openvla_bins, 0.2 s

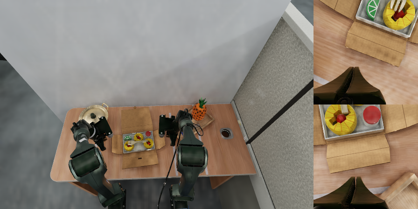R 63 172 1011, -28 52 81, 5 -83 56, 0. L -285 188 991, 22 40 89, 50 74 -45, 0. Camera 1001, 0 -56 -83

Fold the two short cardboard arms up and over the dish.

128 128 128 128 128 128 0 130 133 127 127 133 137 0
